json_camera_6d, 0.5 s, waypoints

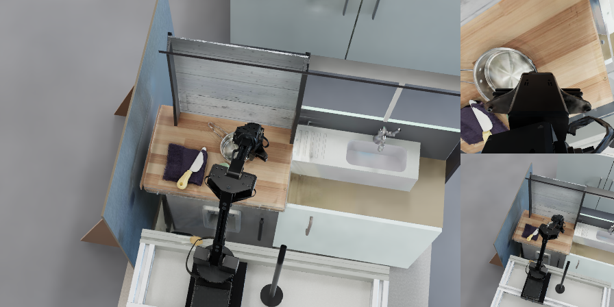R 57 5 1913, 0 42 91, 80 54 -25, 6. Camera 1793, 0 -40 -92
{"arm": {"position": [0.057, 0.005, 1.913], "rotation": [0.599, -0.727, 0.335, 0.801, 0.544, -0.252], "gripper": 0.006}}

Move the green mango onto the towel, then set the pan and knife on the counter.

{"arm": {"position": [0.105, 0.016, 1.902], "rotation": [0.668, -0.684, 0.292, 0.744, 0.611, -0.270], "gripper": 0.000}}
